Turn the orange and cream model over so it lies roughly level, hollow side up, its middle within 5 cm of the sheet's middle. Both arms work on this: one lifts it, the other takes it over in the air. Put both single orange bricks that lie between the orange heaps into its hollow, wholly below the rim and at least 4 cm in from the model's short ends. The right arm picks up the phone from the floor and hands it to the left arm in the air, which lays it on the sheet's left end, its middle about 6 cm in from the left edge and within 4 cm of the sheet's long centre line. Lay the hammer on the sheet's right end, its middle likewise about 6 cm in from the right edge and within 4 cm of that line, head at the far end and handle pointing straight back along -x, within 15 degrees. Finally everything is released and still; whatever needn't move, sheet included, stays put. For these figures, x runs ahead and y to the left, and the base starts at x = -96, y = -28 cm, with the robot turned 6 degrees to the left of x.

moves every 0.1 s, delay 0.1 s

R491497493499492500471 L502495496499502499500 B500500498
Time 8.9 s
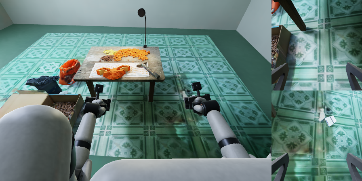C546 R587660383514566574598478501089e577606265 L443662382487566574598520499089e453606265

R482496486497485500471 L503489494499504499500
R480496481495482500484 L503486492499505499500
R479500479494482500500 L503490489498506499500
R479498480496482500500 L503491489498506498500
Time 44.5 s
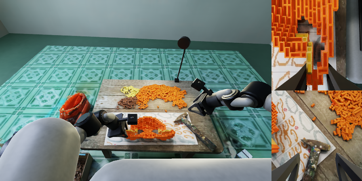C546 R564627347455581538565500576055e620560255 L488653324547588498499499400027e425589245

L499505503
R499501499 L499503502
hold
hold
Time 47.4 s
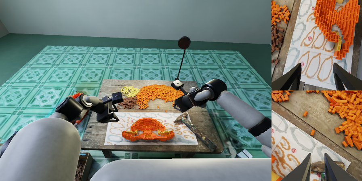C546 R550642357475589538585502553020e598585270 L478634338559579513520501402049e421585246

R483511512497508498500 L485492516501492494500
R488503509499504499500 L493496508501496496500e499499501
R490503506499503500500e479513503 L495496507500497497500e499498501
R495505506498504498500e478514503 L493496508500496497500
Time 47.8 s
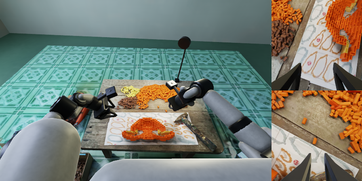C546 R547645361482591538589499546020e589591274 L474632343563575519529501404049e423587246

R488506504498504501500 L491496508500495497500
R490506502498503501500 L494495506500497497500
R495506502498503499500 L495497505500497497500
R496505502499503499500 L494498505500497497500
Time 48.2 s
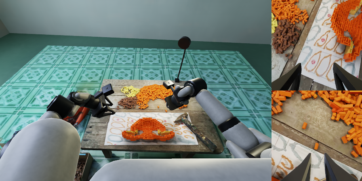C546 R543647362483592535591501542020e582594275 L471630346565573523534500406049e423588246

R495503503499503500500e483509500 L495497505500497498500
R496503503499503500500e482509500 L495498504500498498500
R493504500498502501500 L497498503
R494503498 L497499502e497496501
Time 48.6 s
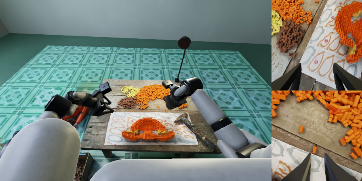C546 R541648364486592536592500538020e578596276 L469630348566571526537500407049e424588246

R499502499
L499499501
hold
hold
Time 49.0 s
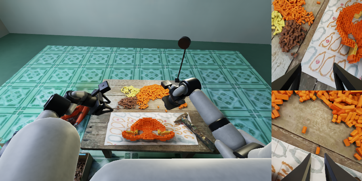C546 R541648364486592536592499538020e577596276 L469629348566570526537500407049e423588246

hold
hold
hold
hold
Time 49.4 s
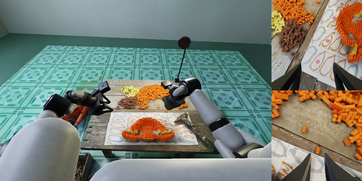C546 R541649364486592535593500538020e577596276 L469629348566571526537500407049e423588246

R501507499
R501512499
R501514499
R501511499
R501509499
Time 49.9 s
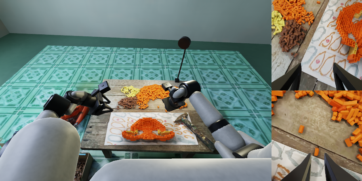C546 R542653364486592535593500537020e576597275 L469629348566571526537500407049e423588246

R499505499e496504496
R500505499e495504496
R496506499
R497504502
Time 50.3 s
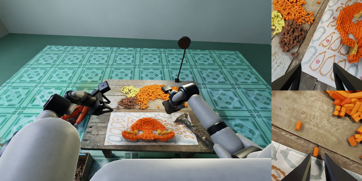C546 R542656362486593534593500538020e576598274 L469629348566571526537500407049e423588246

R498504502
R499502501
R498499502
R498499502
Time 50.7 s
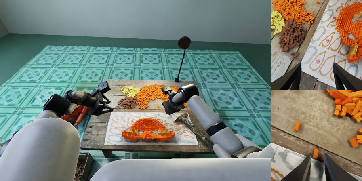C546 R543658363486593534593500537020e576598274 L469629348566571526537500407049e423588246

R498499501
R499498502
R499498502
R499498501
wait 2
R498502501
R496504501
R497505500
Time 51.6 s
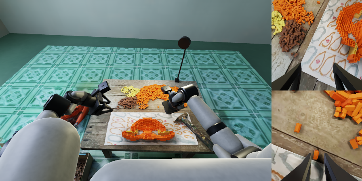C546 R542658363486593535593500537020e575598274 L469629348566571526537500407049e423588246

R498505499
R499503499500500500487
R499502499500500500487
hold
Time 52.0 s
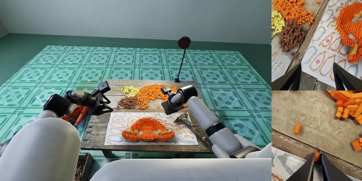C546 R542659364486592536593500537006e575598274 L469629348566571526537500407049e423588246

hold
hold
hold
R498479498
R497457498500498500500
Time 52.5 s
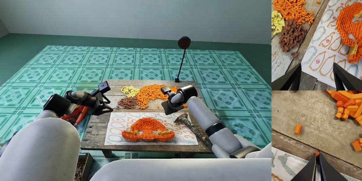C546 R541658362486593534593500538006e576597274 L469629348566571526537500407049e423588246

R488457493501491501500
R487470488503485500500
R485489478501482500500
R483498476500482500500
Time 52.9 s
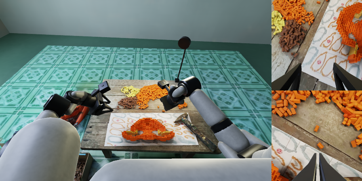C546 R534645357478592533584501554004e581594275 L469629348566571526537500407049e423588246

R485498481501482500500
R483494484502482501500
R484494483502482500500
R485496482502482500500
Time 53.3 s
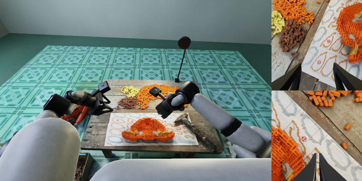C546 R525645348469591526567502574004e590588275 L469629348566571526537500407049e423588246

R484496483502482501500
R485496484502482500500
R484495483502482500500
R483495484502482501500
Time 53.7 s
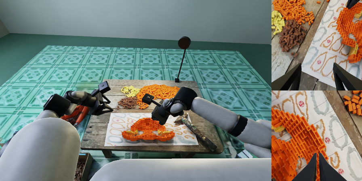C546 R517645339461590518545502589004e594581278 L469629348566571526537500407049e423588246

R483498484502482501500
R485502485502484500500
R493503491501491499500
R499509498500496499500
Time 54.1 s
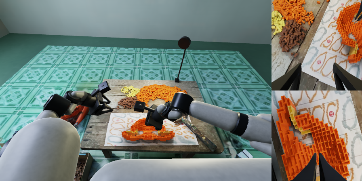C546 R510646332457590511525500597004e595576280 L469629348566571526537500407049e423588246

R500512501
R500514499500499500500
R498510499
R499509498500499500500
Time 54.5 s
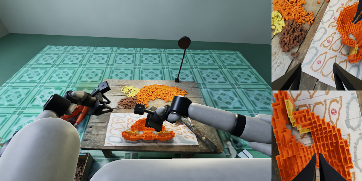C546 R510650333457589511523499597004e595577280 L469629348566571526537500407049e423588246

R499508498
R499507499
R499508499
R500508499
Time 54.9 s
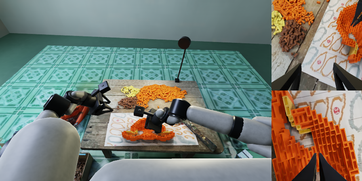C546 R510653333457590511523499597004e594578280 L469629348566571526537500407049e423588246

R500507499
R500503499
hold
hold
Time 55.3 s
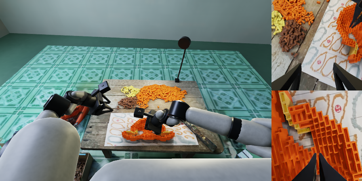C546 R510655333457590511523499597004e594578280 L469629348566571526537500407049e423588246

hold
R500491499
R500482499
R502469505499498500500
R508460514
R515474526501496498526
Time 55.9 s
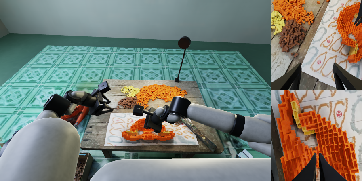C546 R510646332456590508520501598004e595574282 L469629348566571526537500407049e423588246

R518493533501494498526
R521504533501496497515
R518502532501496498500
R514501533501494499500
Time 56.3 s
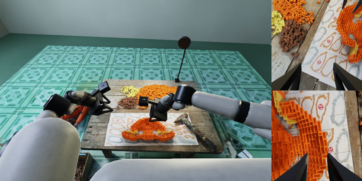C546 R517646343458591504512502599029e595568286 L469629348566571526537500407049e423588246

R515500534501495498500
R516501533501495498500
R513501532501494499500
R514501530501496499500
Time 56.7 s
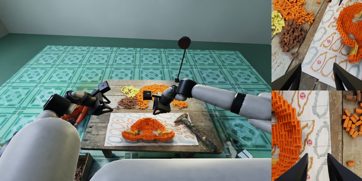C546 R524648356460592501504501600029e592566290 L469629348566571526537500407049e423588246

R508499520
R505499515501498500500
R505499515500496500500
R508498518
